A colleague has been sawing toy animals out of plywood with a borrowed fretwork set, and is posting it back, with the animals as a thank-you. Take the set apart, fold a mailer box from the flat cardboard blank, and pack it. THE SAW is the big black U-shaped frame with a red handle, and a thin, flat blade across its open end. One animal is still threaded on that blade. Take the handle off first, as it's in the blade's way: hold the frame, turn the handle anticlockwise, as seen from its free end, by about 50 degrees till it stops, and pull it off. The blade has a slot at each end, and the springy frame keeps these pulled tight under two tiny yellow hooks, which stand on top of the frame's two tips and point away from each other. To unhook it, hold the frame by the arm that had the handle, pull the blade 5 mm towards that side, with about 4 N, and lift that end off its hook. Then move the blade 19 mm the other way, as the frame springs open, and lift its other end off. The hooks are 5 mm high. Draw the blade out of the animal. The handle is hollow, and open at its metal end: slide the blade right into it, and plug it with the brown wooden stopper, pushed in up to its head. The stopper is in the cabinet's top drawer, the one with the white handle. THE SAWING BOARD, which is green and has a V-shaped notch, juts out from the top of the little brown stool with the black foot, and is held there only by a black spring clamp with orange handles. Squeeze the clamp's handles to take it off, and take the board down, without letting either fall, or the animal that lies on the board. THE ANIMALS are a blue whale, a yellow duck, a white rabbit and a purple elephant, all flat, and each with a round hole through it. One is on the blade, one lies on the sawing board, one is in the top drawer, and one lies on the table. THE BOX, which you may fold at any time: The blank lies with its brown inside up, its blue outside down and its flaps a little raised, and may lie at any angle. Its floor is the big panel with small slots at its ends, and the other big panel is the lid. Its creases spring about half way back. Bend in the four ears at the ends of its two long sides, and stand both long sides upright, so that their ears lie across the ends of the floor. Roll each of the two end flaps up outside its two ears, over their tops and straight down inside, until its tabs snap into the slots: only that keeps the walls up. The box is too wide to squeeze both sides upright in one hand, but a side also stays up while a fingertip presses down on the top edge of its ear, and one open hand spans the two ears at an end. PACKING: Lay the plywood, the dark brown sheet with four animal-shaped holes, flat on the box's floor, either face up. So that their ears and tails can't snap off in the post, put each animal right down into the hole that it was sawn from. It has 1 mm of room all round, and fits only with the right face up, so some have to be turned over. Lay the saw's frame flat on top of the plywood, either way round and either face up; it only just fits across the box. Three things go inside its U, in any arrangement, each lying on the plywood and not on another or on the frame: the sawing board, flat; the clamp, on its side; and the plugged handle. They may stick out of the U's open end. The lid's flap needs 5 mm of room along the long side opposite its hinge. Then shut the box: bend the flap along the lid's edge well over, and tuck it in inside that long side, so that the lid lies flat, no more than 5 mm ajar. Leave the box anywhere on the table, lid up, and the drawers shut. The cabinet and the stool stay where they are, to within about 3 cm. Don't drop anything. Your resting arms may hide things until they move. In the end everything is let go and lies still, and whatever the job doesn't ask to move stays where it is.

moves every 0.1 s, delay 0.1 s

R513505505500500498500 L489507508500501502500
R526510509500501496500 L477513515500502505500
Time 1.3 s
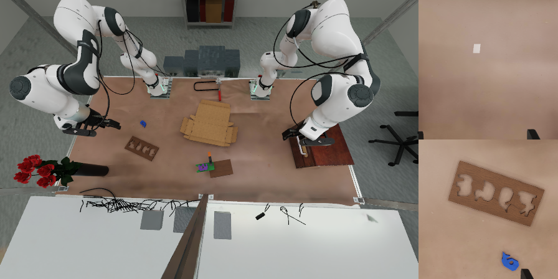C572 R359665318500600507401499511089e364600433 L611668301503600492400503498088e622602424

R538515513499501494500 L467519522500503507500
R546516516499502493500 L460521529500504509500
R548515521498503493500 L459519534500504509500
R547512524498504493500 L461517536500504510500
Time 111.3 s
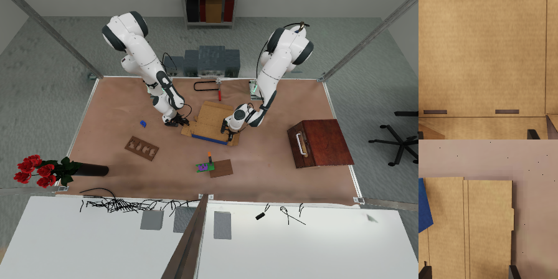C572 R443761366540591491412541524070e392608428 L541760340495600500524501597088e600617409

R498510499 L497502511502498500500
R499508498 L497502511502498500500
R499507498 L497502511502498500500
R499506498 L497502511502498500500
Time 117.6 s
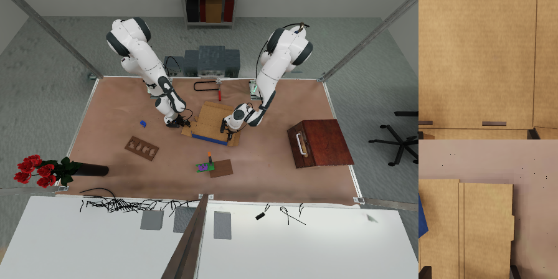C572 R445766364540591489412541523071e395612423 L540762343495600502523499597088e600617409

L501485500
R500498500 L500481499
L500475499
L500470499
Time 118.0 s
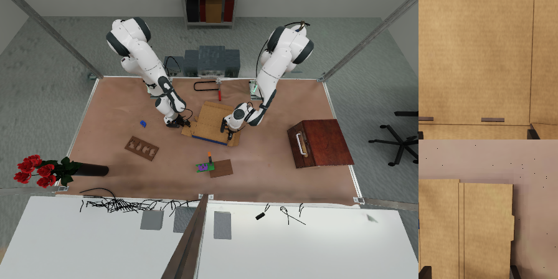C572 R445766364540591489412541523071e395612423 L540759343496600502522499597088e600616410

L495470500499501502500
L490472500500501503500
L477483503500502506500
L466494505501503508500
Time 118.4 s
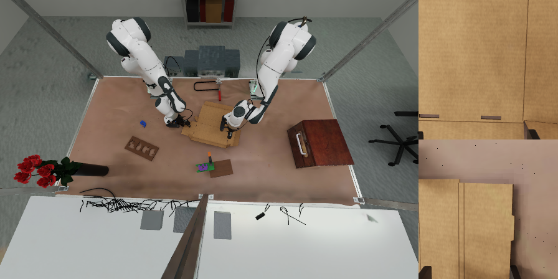C572 R445766364540591489412541523071e395612423 L538752344494600503521498598088e601613413

L458503506501504510500
L452508503501505512500
L457518498501505511500
L464526493501504510500
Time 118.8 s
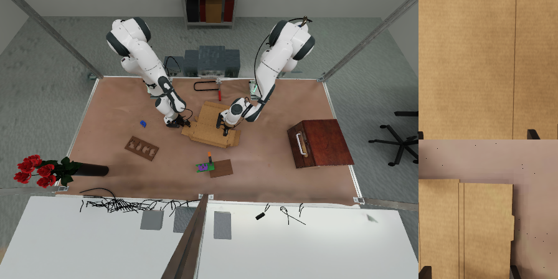C572 R445766364540591489412541523071e395612423 L526752351486599506522498597088e600614412

L475533488500503507500
L482535484499503505500
L487528483499503504500
L489523483498503503500
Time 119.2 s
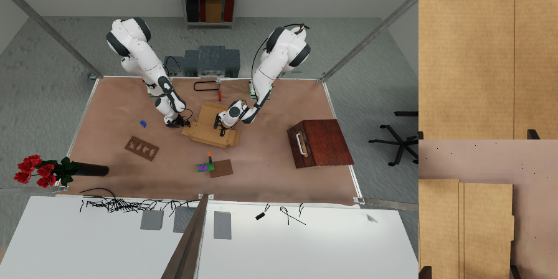C572 R445766364540591489412541523071e395612423 L522761352483598508522496597088e598619408

L491519482497503503500
L493512482497503502500
L494510483497504502500
L494508483497504502500
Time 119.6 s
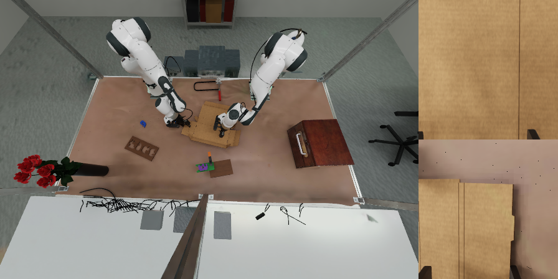C572 R445766364540591489412541523071e395612423 L521765352482598509522496597088e597622405

L494508482496504502500
L495509483496504502500
L495510483496504501500
L495511483496504501500
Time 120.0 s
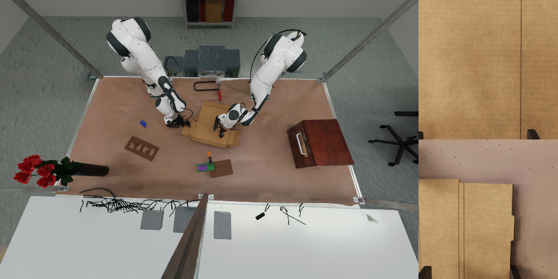C572 R445766364540591489412541523071e395612423 L521767352481598509522496597088e597623404

L495511483496504501500
L495512483496504501500
L495513483496504501500
L494514483496504501500
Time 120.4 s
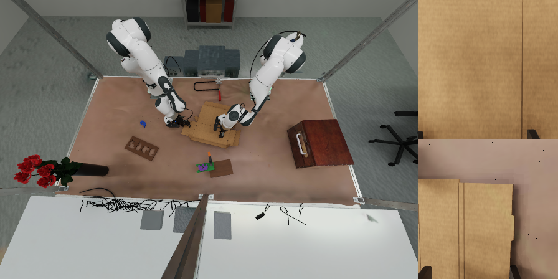C572 R445766364540591489412541523071e395612423 L521768352481598509522495597088e596623403

L494511482496504501500
L494509482496504501500
L495508483496504501500
L495508484496504501500
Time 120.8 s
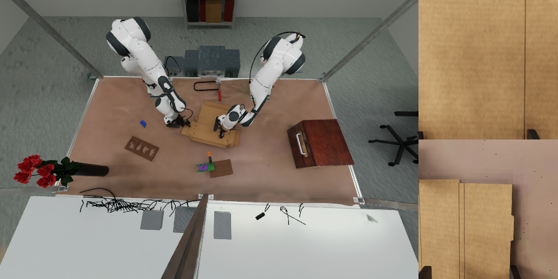C572 R445765364540591489412542523071e395612424 L521769352481598509521496598088e596624403

L495508484496505501500
L495508484496505501500
L496508486497504500500
L497507490498502500500
R500500500 L500500500500500500500
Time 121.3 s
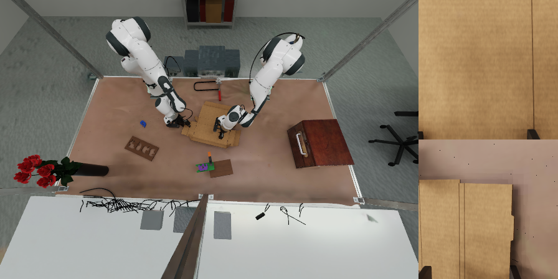C572 R445765364540591489412542523071e394612424 L521770350480598507523497597088e596625402

hold
hold
hold
hold
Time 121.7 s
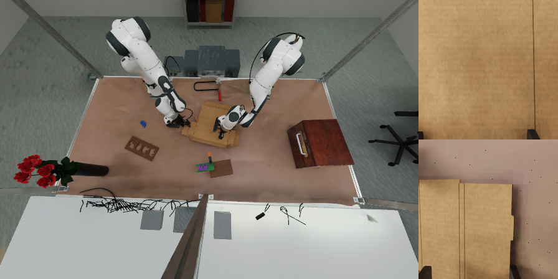C572 R445765364540591489412541523071e394611424 L521770350480598507523498597088e596625402

L500501501
R500501500 L500502501
L500502501
L501504501
L500505501
L500506501
L500507501
R501501500 L500508501
R503501499 L500509501
R504501499 L500509501
R506501499 L500509501
R507501498 L500509501
R508501498 L500509501
R508501498 L500509501
R508501498 L500509501
R509500498 L500509501
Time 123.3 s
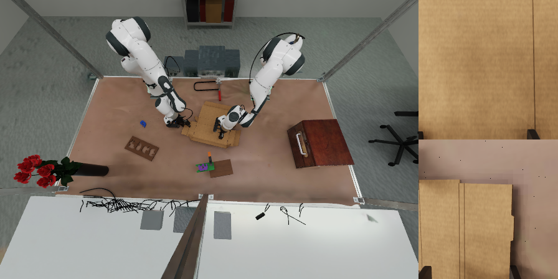C572 R445765364540591489412541523071e394611424 L521770350480598507523498597088e596625402

R509498498 L500509501
R510496498 L500509501
R510495498 L500509501
R510493497 L500509501
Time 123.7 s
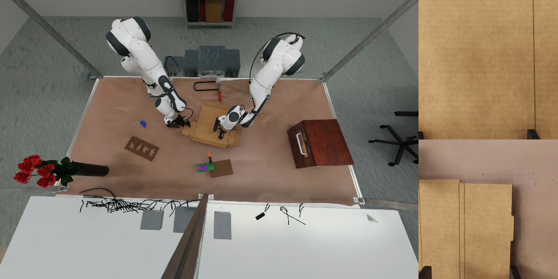C572 R445765364540591489412541523071e395611424 L521770349480598507523498597088e596625402

R510491497 L500509501
R510490497 L500509501
R510488497 L500509502
R510489498 L500509502
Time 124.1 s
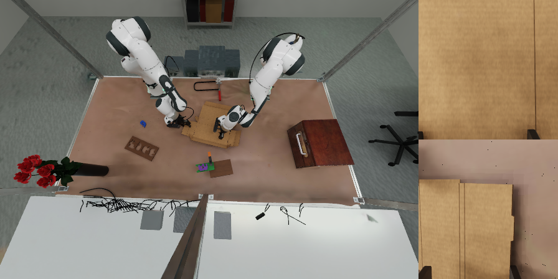C572 R446765364539592490412540523071e395611424 L521770349480598507523498597088e596625402

R509489498 L500509502
R508491498 L500509502
R508492498 L500509503
R507492498 L500509503
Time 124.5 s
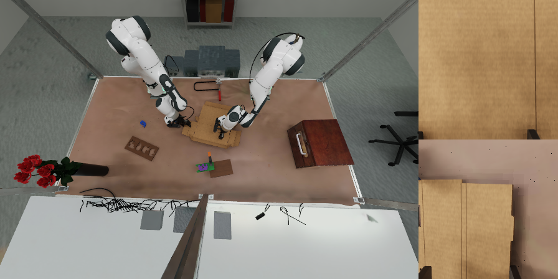C572 R446764363539592490412540524071e394611425 L521770349480598507523498597088e596625402

R507492498 L500509503
R507492498 L500509503
R507492498 L500509503
R508490498 L500509503
R509487498 L500509503
R510484498 L500509503
R511482498500500499500 L500509503
R512482498 L500509503
